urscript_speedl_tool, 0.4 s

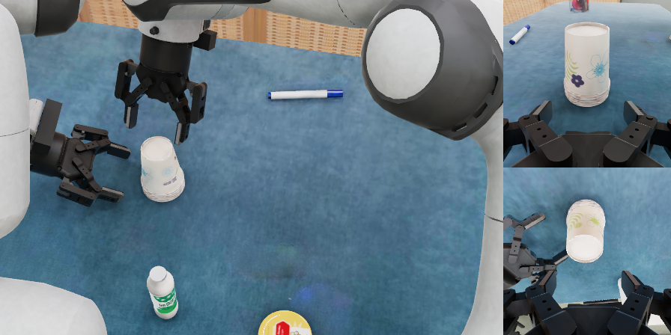R -150 738 643, -19 89 -42, 92 1 -39, 77. L -222 860 647, 89 45 -1, -1 -1 -100, 85. Camera 892, 0 79 61, 100 0 0

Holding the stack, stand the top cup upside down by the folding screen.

speedl(in_tool([0.025, -0.002, 0.052, -0.01, 0.02, -0.01]), a=5) # right
rq_move(24) # right
speedl(in_tool([0.000, 0.000, 0.000, 0.00, 0.00, 0.00]), a=5) # left
rq_move(0) # left
